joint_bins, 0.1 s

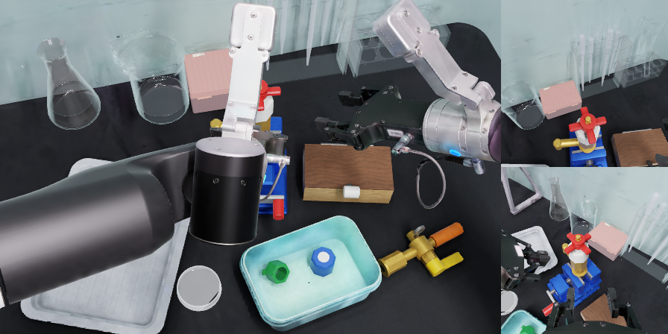R joints 27 35 -18 -101 26 53 28, 547 -120 224, 62 57 -54, 68 -73 0, 42. L joints -88 22 100 -95 -120 13 56, 547 -12 203, 70 -20 -68, -28 -96 -1, 2. Camera 98 59 852, 52 -8 -85, -15 -99 0

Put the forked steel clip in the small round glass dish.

137 124 120 135 130 128 125 154 134 135 129 121 133 127 125 0
